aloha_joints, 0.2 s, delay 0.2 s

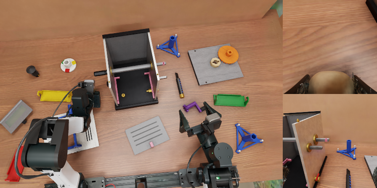R joints -2 2 1 0 -15 6, 240 -211 215, 97 24 0, 24 -97 -8, 92. L joints -7 109 36 34 0 1, 419 199 22, 77 -10 -63, -13 -99 0, 46. Camera 54 -9 947, 34 -2 -94, -9 -100 -1
[-0.119, 1.899, 0.622, 0.601, -0.003, 0.011, 0.50, -0.026, 0.031, 0.025, 0.001, -0.263, 0.100, 1.00]

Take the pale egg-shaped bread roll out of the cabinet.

[-0.118, 1.910, 0.632, 0.602, 0.003, 0.006, 0.76, -0.062, 0.198, 0.079, 0.022, -0.304, 0.085, 0.52]
